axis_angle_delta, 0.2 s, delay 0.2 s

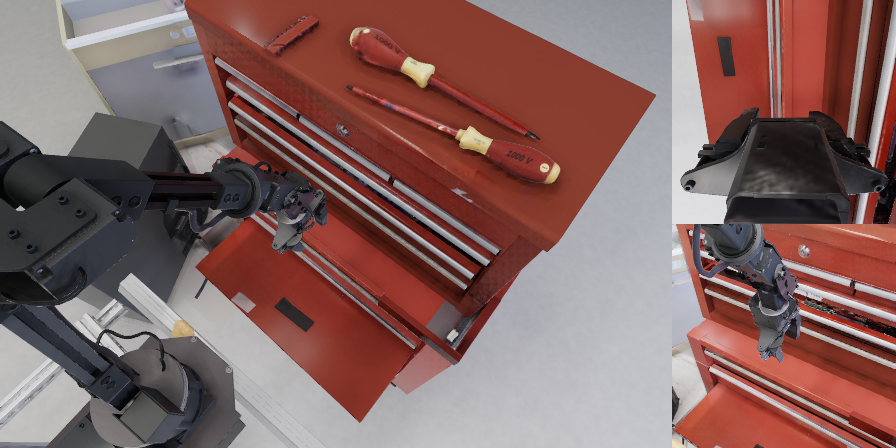R 277 10 151, 24 1 -97, 97 -6 23, 38. Camera 88 -185 698, 36 27 -89, 60 -80 0

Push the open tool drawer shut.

done
